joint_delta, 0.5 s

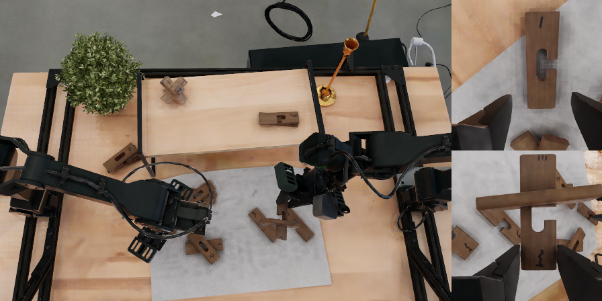R joints -3 76 47 -22 -19 -85, -28 -115 131, -28 59 -76, 12 80 58, 28. L joints -10 104 67 -54 0 -159, -60 153 45, 1 3 -100, 85 -52 -1, 45. Camera -201 26 926, 35 -2 -94, -2 -100 1

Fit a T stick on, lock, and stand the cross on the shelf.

R500500500500500500472 L498524500528500499501
